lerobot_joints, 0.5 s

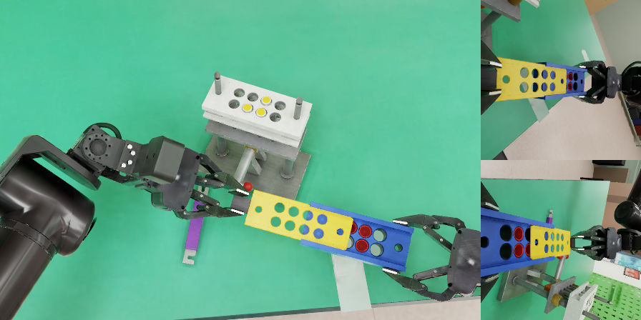R joints -24 -66 72 -90 -32 -34 20, 385 -177 109, 39 87 -32, 91 -31 26, 62. L joints -35 30 -46 -69 11 -16 -73, 455 45 134, -16 -85 -50, -92 31 -25, 22. Camera 150 52 831, 47 -2 -88, -5 -100 0
{"right_j1.pos": -23.9, "right_j2.pos": -66.0, "right_j3.pos": 72.0, "right_j4.pos": -90.1, "right_j5.pos": -32.2, "right_j6.pos": -34.1, "right_j7.pos": 19.7, "right_grip.pos": 58, "left_j1.pos": -34.6, "left_j2.pos": 30.4, "left_j3.pos": -45.6, "left_j4.pos": -69.4, "left_j5.pos": 10.7, "left_j6.pos": -16.2, "left_j7.pos": -72.9, "left_grip.pos": 20}

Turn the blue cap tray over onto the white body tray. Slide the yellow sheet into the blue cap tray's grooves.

{"right_j1.pos": -23.9, "right_j2.pos": -66.0, "right_j3.pos": 72.0, "right_j4.pos": -90.1, "right_j5.pos": -32.2, "right_j6.pos": -34.0, "right_j7.pos": 19.8, "right_grip.pos": 20, "left_j1.pos": -32.9, "left_j2.pos": 28.2, "left_j3.pos": -47.8, "left_j4.pos": -76.9, "left_j5.pos": 8.2, "left_j6.pos": -9.0, "left_j7.pos": -67.9, "left_grip.pos": 0}
